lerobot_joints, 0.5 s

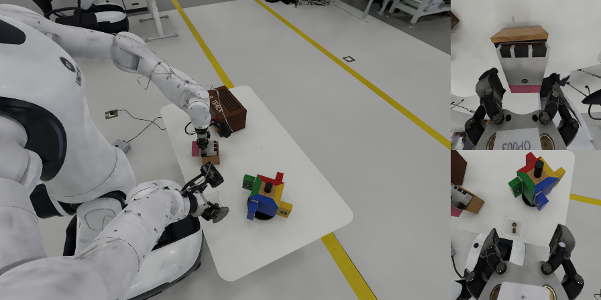R joints 22 -23 -73 -130 17 39 -20, 374 -264 217, 73 15 -67, 21 -98 1, 110. L joints 26 -78 6 -62 3 30 -64, 434 58 96, 0 -1 -100, -34 -94 1, 91. Camera 281 -559 865, 24 57 -78, 92 -39 0
{"right_j1.pos": 22.3, "right_j2.pos": -22.9, "right_j3.pos": -73.3, "right_j4.pos": -130.3, "right_j5.pos": 17.0, "right_j6.pos": 38.8, "right_j7.pos": -20.1, "right_grip.pos": 91, "left_j1.pos": 25.5, "left_j2.pos": -77.9, "left_j3.pos": 6.2, "left_j4.pos": -62.3, "left_j5.pos": 2.6, "left_j6.pos": 30.4, "left_j7.pos": -64.2, "left_grip.pos": 76}

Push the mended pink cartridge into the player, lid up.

{"right_j1.pos": 22.3, "right_j2.pos": -22.9, "right_j3.pos": -73.3, "right_j4.pos": -130.3, "right_j5.pos": 17.0, "right_j6.pos": 38.8, "right_j7.pos": -20.1, "right_grip.pos": 92, "left_j1.pos": 25.9, "left_j2.pos": -69.1, "left_j3.pos": 2.6, "left_j4.pos": -78.6, "left_j5.pos": 2.2, "left_j6.pos": 43.1, "left_j7.pos": -58.4, "left_grip.pos": 71}
